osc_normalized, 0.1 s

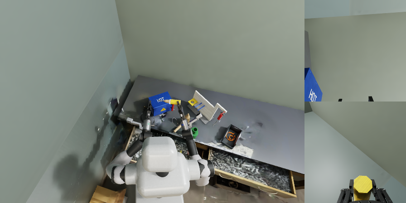R 489 -173 342, 71 26 66, 71 -26 -66, 35. L 509 39 306, 98 -19 7, -9 -6 99, 57. Camera -161 42 1340, 56 -2 -83, -6 -100 -2

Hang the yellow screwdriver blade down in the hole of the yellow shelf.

[0.000, 0.000, 0.000, 0.000, 0.000, 0.000, 1.00, 0.017, 0.130, -0.001, 0.038, -0.011, 0.074, -0.66]
